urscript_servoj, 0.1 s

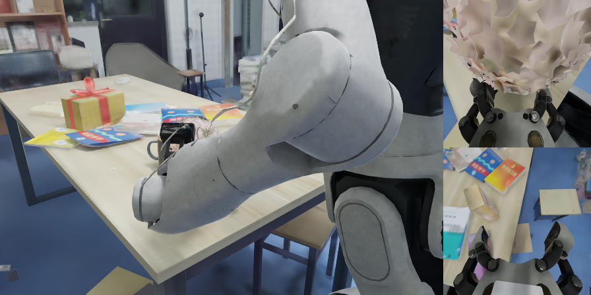R joints -87 -74 113 -117 -57 -25 65, 459 -339 216, 79 23 -57, 27 -96 -1, 121. L joints 133 -57 -104 -98 84 -39 33, 233 314 101, 73 -61 -29, -64 -77 2, 87. Camera -379 675 466, 74 -54 -39, -59 -81 -1
servoj([-1.5128, -1.2899, 1.9649, -2.0450, -0.9999, -0.4393, 1.1285]) # right
rq_move(0) # right
servoj([2.3197, -0.9996, -1.8216, -1.7082, 1.4628, -0.6746, 0.5802]) # left
rq_move(70) # left

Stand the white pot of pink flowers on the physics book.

servoj([2.3368, -1.0053, -1.7968, -1.9091, 1.3923, -0.6907, 0.3830]) # left
rq_move(156) # left
